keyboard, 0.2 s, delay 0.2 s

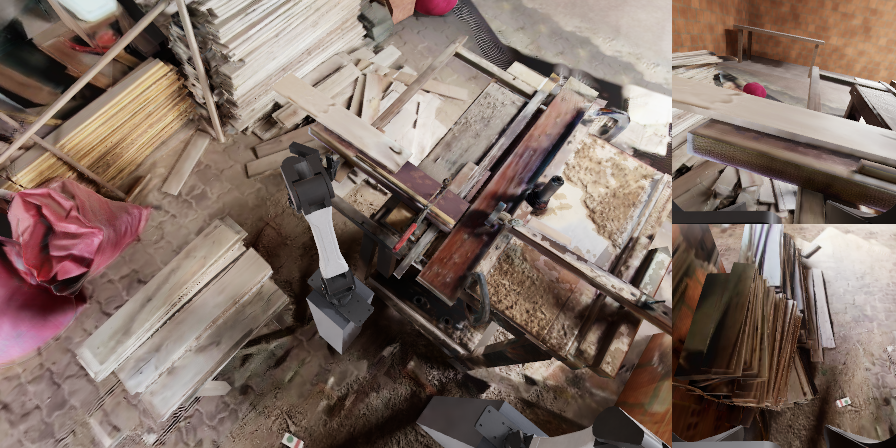R 208 821 -382, -51 64 -57, -74 1 67, 74. L -36 1040 703, 51 14 85, 86 -18 -48, 74. Camera 1054, -1 91 41, 100 1 0

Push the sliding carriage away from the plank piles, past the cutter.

L> d6 r1 w10 i1 x1
